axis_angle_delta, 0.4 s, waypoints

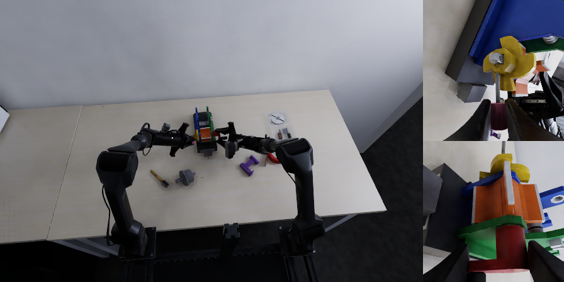R 451 -17 72, 48 81 -33, 49 7 87, 51. L 406 105 106, 31 -72 -62, 49 -44 75, 14. Camera -173 20 1005, 54 0 -84, -2 -100 -1

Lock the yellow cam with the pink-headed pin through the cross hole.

right position: 0.0 0.0 0.0; rotation: -0.37 0.50 -0.79 0.1; gripper: 1.0
left position: 0.1 0.1 0.0; rotation: -0.32 0.79 -0.52 0.9; gripper: 0.0
